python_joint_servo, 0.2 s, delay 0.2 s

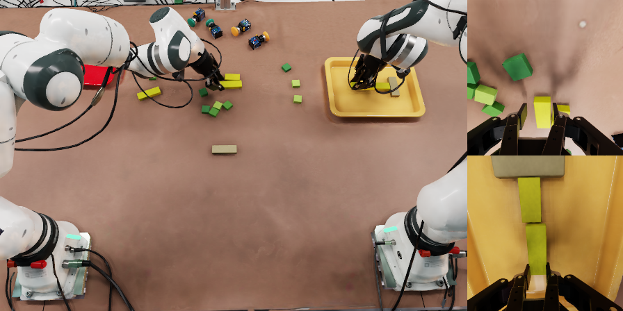R joints 4 22 -1 -128 29 151 72, 539 -462 29, 0 21 -98, -100 5 1, 27. L joints -30 46 -10 -93 -30 151 -101, 561 27 27, 0 -45 -90, 100 2 -1, 44. Camera -179 -14 1016, 41 0 -91, -2 -100 -1
right.servo_j([0.075, 0.392, -0.010, -2.242, 0.509, 2.634, 1.253])
right.gripper.move(0.027)
left.servo_j([-0.518, 0.805, -0.173, -1.615, -0.519, 2.634, -1.771])
left.gripper.move(0.044)

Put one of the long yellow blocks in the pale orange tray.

right.servo_j([0.077, 0.410, -0.011, -2.223, 0.503, 2.634, 1.257])
right.gripper.move(0.045)
left.servo_j([-0.538, 0.821, -0.154, -1.595, -0.516, 2.639, -1.787])
left.gripper.move(0.004)
